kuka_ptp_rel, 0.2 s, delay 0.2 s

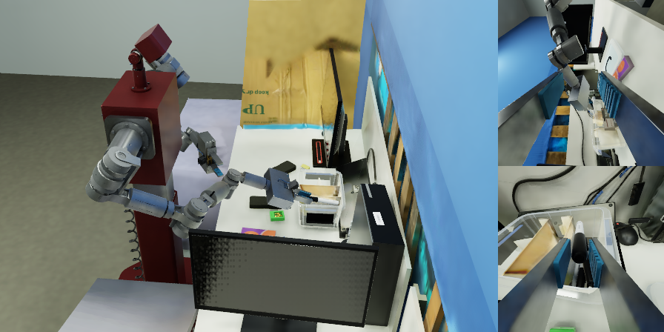R joints 146 -108 -7 50 -7 -55 -77, 558 42 130, 86 23 -44, 18 -97 -16, 21. L joints -40 -69 116 -122 58 -31 44, 223 122 181, 52 -85 0, 0 0 -100, 42. Camera 503 -1498 1314, -9 82 -56, 99 10 0

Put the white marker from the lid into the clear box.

R: PTP_REL {A1 3.89, A2 -3.66, A3 2.84, A4 -6.20, A5 13.68, A6 -0.32, A7 -10.19}
R: GRIP(0.0)
L: GRIP(41.8)
